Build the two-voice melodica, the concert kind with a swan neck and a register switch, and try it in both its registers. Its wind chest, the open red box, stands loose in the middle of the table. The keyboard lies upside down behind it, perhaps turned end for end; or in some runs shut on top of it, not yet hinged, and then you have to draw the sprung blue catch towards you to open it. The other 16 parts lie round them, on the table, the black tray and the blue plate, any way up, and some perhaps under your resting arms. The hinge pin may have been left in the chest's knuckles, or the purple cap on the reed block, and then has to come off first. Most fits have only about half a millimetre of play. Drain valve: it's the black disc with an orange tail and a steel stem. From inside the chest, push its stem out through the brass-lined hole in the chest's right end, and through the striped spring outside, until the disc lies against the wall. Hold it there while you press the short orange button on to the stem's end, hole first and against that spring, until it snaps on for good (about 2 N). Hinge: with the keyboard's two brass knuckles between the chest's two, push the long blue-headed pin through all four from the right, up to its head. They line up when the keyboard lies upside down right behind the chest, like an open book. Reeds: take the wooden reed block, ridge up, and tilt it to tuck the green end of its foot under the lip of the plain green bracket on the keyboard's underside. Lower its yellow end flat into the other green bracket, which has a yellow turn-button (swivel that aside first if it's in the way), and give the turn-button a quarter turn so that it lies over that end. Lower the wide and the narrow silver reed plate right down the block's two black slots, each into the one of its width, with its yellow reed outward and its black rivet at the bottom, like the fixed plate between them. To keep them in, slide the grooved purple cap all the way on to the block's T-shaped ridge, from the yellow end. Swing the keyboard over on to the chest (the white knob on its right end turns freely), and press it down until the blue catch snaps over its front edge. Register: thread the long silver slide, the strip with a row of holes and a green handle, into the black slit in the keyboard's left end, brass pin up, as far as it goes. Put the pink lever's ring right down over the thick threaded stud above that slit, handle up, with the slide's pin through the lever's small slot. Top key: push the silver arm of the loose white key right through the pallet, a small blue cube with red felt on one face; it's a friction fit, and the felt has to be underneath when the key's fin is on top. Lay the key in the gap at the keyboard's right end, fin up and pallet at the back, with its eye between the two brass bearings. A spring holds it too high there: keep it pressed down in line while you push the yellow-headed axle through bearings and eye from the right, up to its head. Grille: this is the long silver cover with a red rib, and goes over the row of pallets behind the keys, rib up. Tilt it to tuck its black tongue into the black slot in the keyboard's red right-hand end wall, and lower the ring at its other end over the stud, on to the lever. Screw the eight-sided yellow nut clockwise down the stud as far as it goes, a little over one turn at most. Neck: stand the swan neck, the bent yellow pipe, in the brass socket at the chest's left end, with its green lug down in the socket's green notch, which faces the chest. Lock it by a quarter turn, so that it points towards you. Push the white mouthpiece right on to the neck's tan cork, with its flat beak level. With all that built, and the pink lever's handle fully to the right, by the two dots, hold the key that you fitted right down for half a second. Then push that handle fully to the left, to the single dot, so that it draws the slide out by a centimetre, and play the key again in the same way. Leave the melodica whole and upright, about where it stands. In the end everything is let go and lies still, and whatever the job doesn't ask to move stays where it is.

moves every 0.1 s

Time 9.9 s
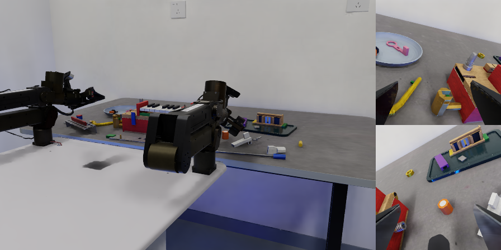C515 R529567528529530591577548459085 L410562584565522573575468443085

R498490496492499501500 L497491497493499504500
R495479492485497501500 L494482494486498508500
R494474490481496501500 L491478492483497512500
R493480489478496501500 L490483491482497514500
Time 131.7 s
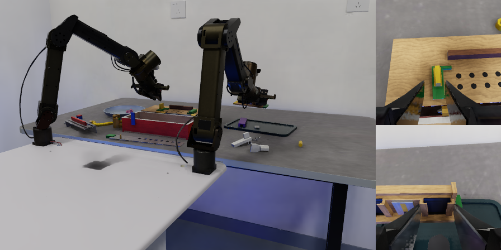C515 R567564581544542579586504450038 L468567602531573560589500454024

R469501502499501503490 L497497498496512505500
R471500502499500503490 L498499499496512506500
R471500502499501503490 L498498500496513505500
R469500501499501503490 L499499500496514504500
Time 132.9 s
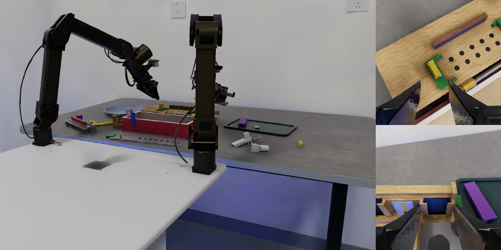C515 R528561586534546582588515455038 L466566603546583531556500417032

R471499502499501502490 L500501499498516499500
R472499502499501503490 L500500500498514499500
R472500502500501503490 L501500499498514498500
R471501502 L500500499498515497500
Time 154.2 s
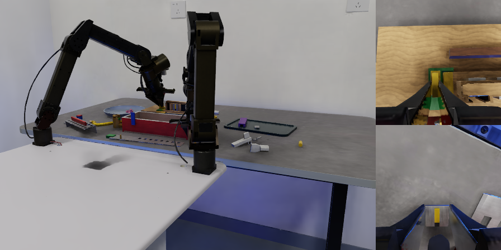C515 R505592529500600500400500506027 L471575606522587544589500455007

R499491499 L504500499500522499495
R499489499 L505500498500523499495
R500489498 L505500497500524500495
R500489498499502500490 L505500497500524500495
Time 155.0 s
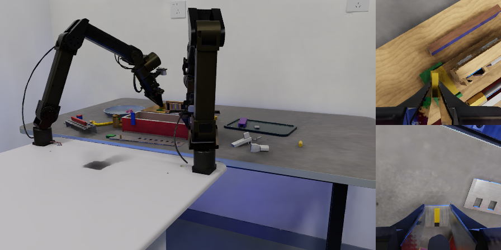C515 R505584530500600501401499517027 L471575606541588525553500415007

R503489498499514500490 L505500496500524499495
R502488499499515500490 L505500496500524499495
R502488499499515500490 L504500497500523499495
R503488499499515500490 L504500497500523498495
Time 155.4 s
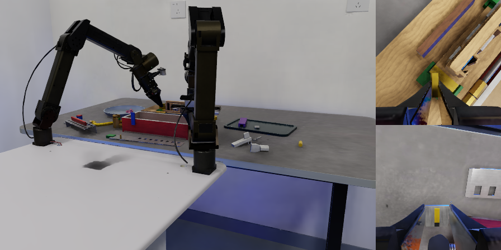C515 R506580530500600501406499533027 L471575606546588513528500404007

R503488499499515500490 L504500497500523498495
R502488499499515500490 L504500496500524498495
R502488498499515500490 L504499496500524499495
R503488498499515500490 L504500496500524499495
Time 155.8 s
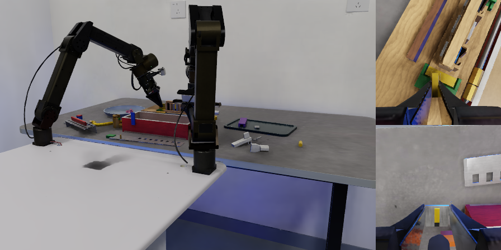C515 R507576531500600501413500549027 L471575605548588499499500400007

R503488498499515500490 L503500497500523499495
R502488499500515500490 L503500496500523498495
R502489499500514500490 L503500496500521498495
R502490499499512500490 L503499496500519498495
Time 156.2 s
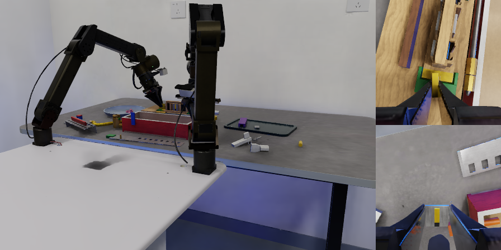C515 R507572531500600501423499563027 L471575605546588487474500404007

R502492498499510500490 L503499496499516498495
R502492498499510500490 L503500496499516498495
R502491499499511500490 L502500496499517498495
R502491499500510500490 L502499496499515498495
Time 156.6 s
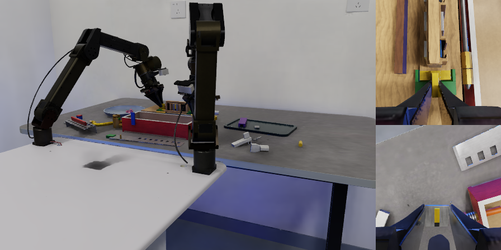C515 R508570531500600501431499572027 L471575605543588479457499410007

R501495498500506500490 L502499496499510498494
R500497498499503500490 L502500496500507498494
R500497499 L502500496500505498494
R500498499 L502500496500505498494
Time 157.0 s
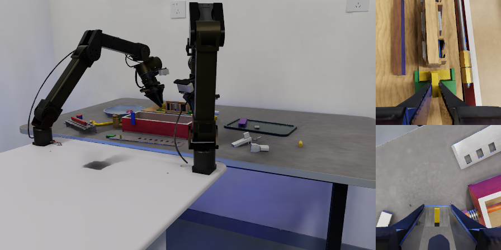C515 R508569531500600501433500574027 L471575605542588477454498411008

R500498498 L502499496500505498494
R500498498 L502499496500505498494
R500498498 L502500496500505498494
R500498499 L502500496500504498494
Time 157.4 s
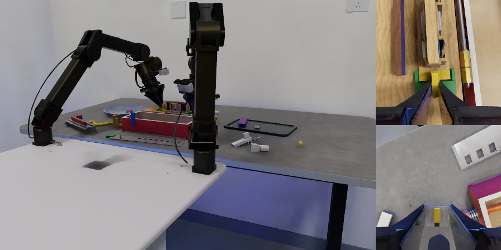C515 R508569531500600500433500574027 L471575605542588477454498411008

R500498499 L502499496500504498494
L502500496500504498494
L502500496500504498494
L502500496500504498494
L502500496500504498494
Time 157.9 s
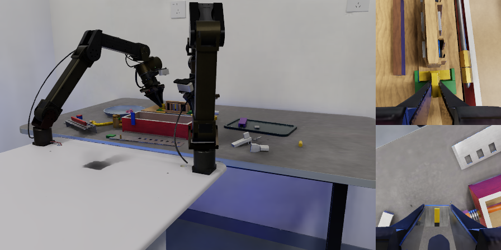C515 R508569531500600500433500575027 L471575605542588477454499411008

L503500497500498498514
L503499497500492498514
L502499497498492499510
L498497499498494501500
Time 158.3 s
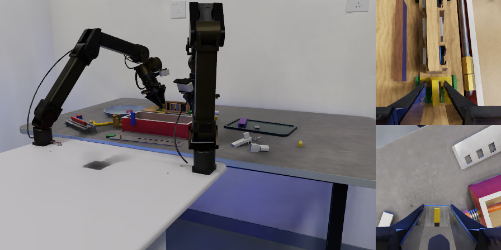C515 R508569531500600500434500575027 L473576604546587480456502410020

L497497499498496502500
L496498498497497502500
L495498498497497502500
L495498497497497502500
L496498497497497502500
L496498497497497502500
L496498497498497502500
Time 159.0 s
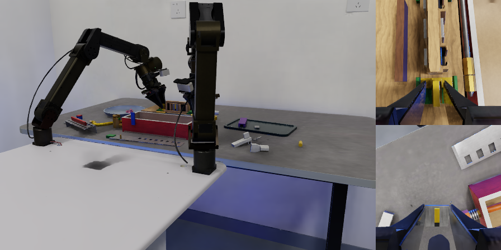C515 R508568531500600500434500575027 L473576604546587480456502410020

L496498497498497502500
L496497498497497502500
L495497498497497502500
L495498497497497502500
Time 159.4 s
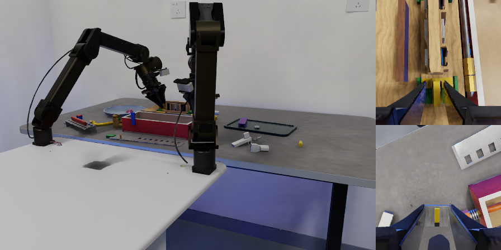C515 R508568531500600500434500575027 L473575604546587480456503410020

L496499497497497502500
L496498497497497502500
L496498497497497502500
L496498497497497502500
R499499506506506498490 L495496498497497502500
R497497513511512496490 L494494498497497502500
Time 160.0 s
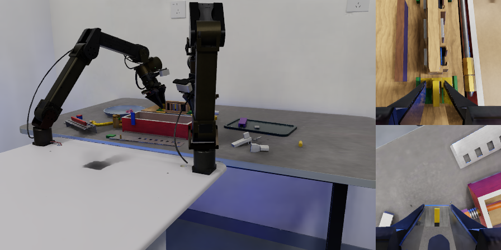C515 R508568532502600504437498577027 L473575604546587480457502410020

R497496519514516495490 L494492498497497502500
R498497520515517496490 L494492498497497502500
R498496520516517497490 L494491498497497502500
R498495521516517498490 L493491498497497502500
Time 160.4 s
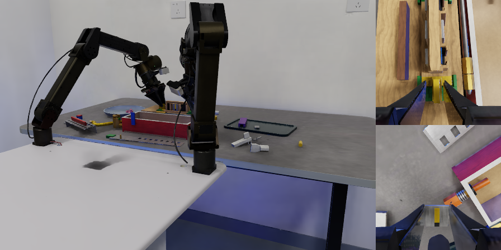C515 R506567537509598520453487587027 L473574605546587480457502410020

R498495521516517499490 L493491498497497502500
R498495521517517500490 L493491498498498502500
R498495521517517501490 L493491498498498502500
R497494521518517502490 L493491498497498502500
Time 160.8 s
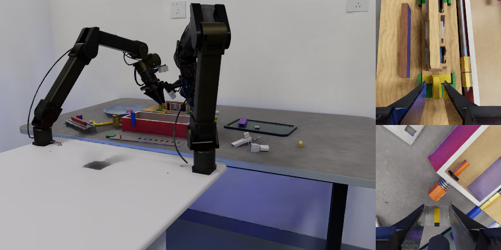C515 R505567543515592535471470591027 L472571605546587480457502410020

R497494521518516503490 L493492498497497502500
R497493521518516504490 L494492498497497501500
R498492521518516505490 L494492497497498501500
R497492521519516505490 L495491496496498500500
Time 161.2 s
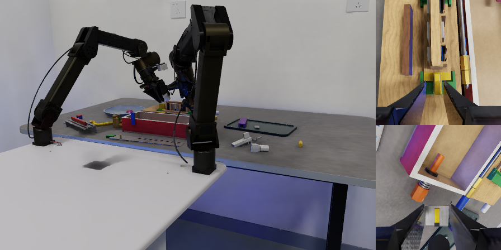C515 R503566549519585549489452587027 L471570605546586480457502410020

R497492521519516506490 L496490496496498499500
R497491521519515507490 L497490496496497498500
R497490521519515508490 L498491495495497498500
R497490521519515509490 L499493495495497498500
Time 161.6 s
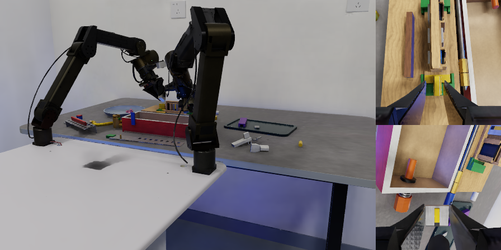C515 R502565554523575561508436576027 L472567605550584479457503410020

R497490521519514510490 L498495495495497498500
R497490521520514510490 L499494495495497497500
R497490520520514510490 L499494496495497497500
R497490520520514511490 L500495496495497498500
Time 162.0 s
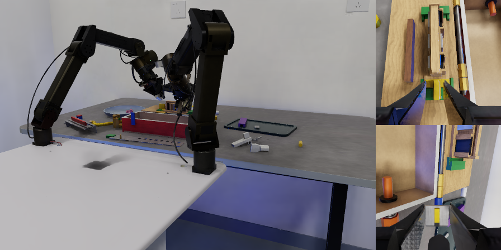C515 R501564560526565572527424559027 L473566604554581477457503410020

R497489520520513512490 L499495495495497498500
R497488519520512512490 L499495495495498498500
R497488519520512513490 L500495496495498498500
R498488518519512513490 L500495496495497498500
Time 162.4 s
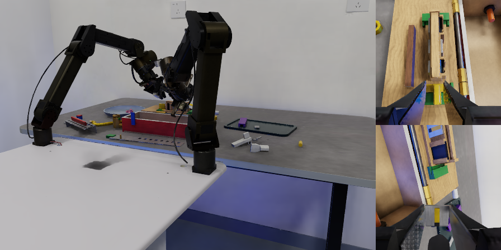C515 R499563566529553579544419538027 L474566604557578475457503410020

R498488518519512514490 L500496495495497498500
R498488517520511514490 L499495495495497497500
R498488517520511514490 L500494496495498497500
R498487517520511515490 L500494496495498498500
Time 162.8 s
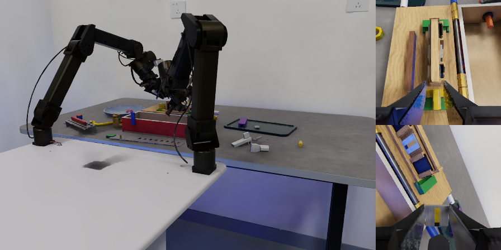C515 R498562571532542585560422516027 L475565603561575474458503410020

R498487516520510516490 L500495495494498498500
R498488515519510516490 L500496495494498498500
R498487515519509516490 L500496496495497498500
R499487515520509516490 L500495496495497498500
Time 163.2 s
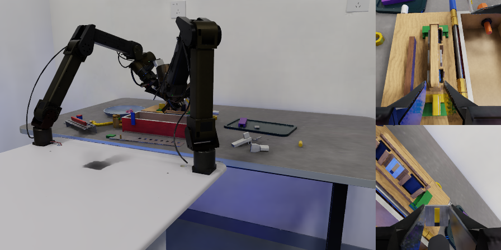C515 R497561577534531589574433495027 L476564602564571472458503409020

R499487514520509516490 L500494496495498497500
R499488513519508517490 L500494496494498497500
R499488513519507517490 L500495496494498498500
R499489513519507517490 L500495496495498498500
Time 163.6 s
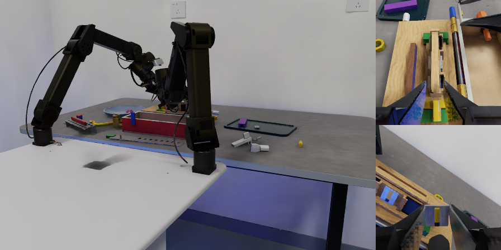C515 R496559582537520591584451477027 L477564602568567470458503409020

R499489512519507517490 L500496495495498498500
R499489511518507518490 L500495496495498498500
R500489511518506518490 L500494496494498498500
R500490511518506518490 L500495496494499498500
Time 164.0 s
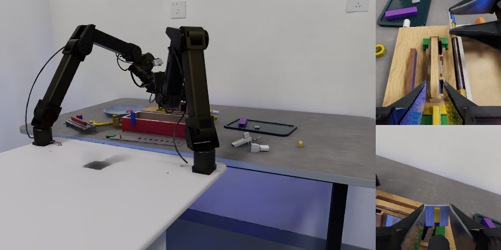C515 R494557587540510591590474464027 L478563601571564469457503410020

R500493510518506517490 L500495496494499498500
R500494510517506517490 L500496496495498498500
R501495505512504512490 L499498497495498500500
R502499501507502507490 L498497497495498500500
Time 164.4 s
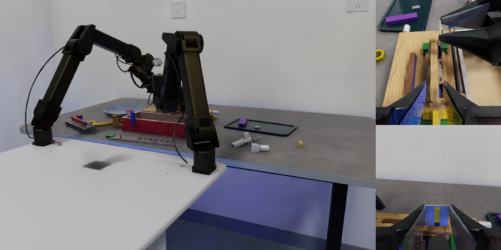C515 R494556590543503590590495457027 L479562600573560467457503410020

R502503499504502503490 L498495497495498500500
R502506500503502502490 L498496497496498500500
R502505500503502502490 L498496498496498501500
R502505499503501502490 L498496498496499501500
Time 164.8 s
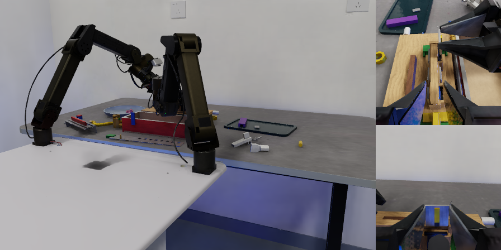C515 R494559591543502590590498457027 L480562600574559467457503410020

R502504499503501502490 L498497497495499501500
R502501499503502502490 L498498497495498501500
R503499499503502502490 L497499498495498502500
R503498499 L497499498496498502500
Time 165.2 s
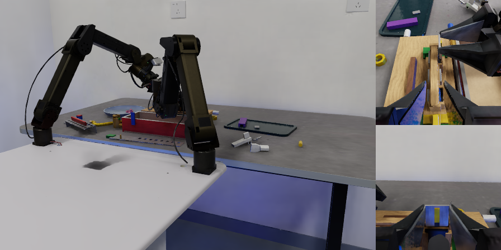C515 R494560591543501590590499457027 L480561600574558466457503410020

R502499499 L497499498496498502500
R502499499 L497499498496498502500
R502499499 L497499498496498502500
R503498498 L497499498496498502500
R503498498 L497499497496498502500
R502498499 L497499498496498502500
R502498499 L497499498496498502500
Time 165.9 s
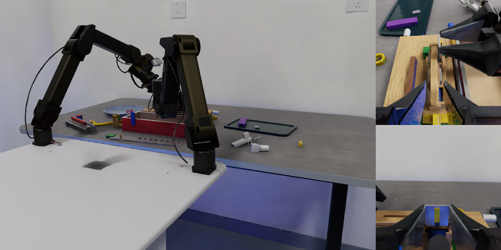C515 R494560591543501590590499457027 L480562600574558466457503410020

R502498499 L497498498496498502500
R503499498 L497498498496498502500
R502499498 L497498498496498502500
R502498499 L497498498496498502500
R502498499 L497498498496498502500
R502499498 L497498498497499501500
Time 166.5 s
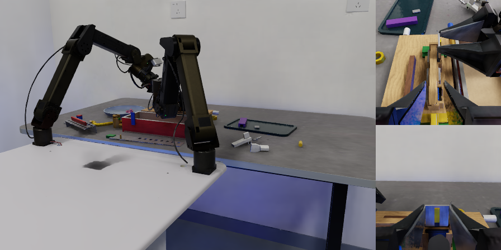C515 R494560591543501590590500457027 L479562600574558466458500409020

R503499498 L498498499
R502498499
R502498499
R503499498
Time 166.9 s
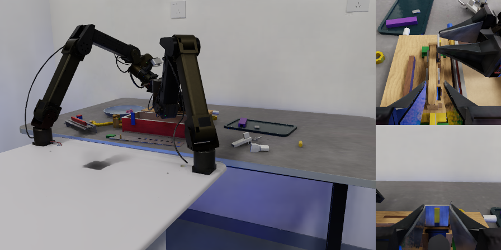C515 R494560591543501590590499457027 L479561600574558466458499409020

R503499498
R502498499
R502498499
R502498499
R502498498
R502499498
R502500499
R502501499
R502502499
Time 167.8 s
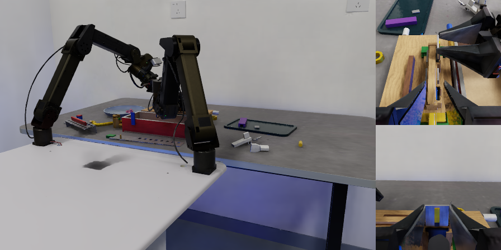C515 R494561591543501590590499457027 L479561599574558465458499409020

R503502499503501500490
R503501499
R503499499
R502497499
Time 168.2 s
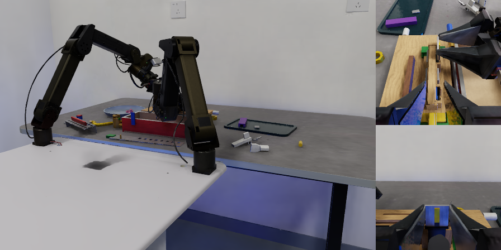C515 R494561591544500590590500456027 L479561599574558465458499409020

R502498499
R502498499
R502499499
R502499499
R502499499
R502499499
R502499499
R502499499
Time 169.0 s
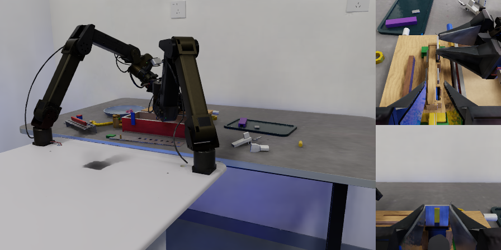C515 R494561591544499590590500456027 L479561599574558465458499409020

R502499499
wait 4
R500500500
R499502500499500500490
R499503500
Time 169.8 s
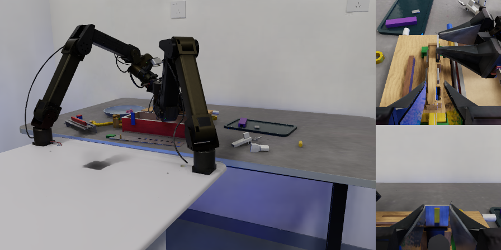C515 R494561591544499590590500456027 L479561599574558465458499409020

R499505500
R499505500
R499505500
R499504500
